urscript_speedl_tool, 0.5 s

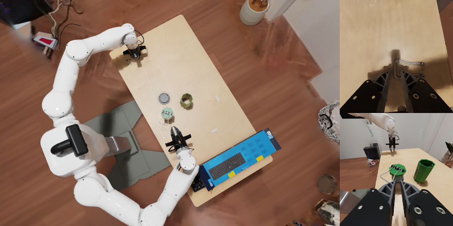R 22 1237 81, -31 50 81, 93 0 36, 11. L -222 1380 574, 5 99 -16, -96 0 -29, 21. Camera 1407, 0 99 14, 100 0 0

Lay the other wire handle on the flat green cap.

speedl(in_tool([0.000, 0.000, 0.000, 0.00, 0.00, 0.00]), a=5) # right
rq_move(225) # right
speedl(in_tool([-0.003, 0.001, 0.023, 0.00, 0.00, 0.00]), a=5) # left
rq_move(194) # left
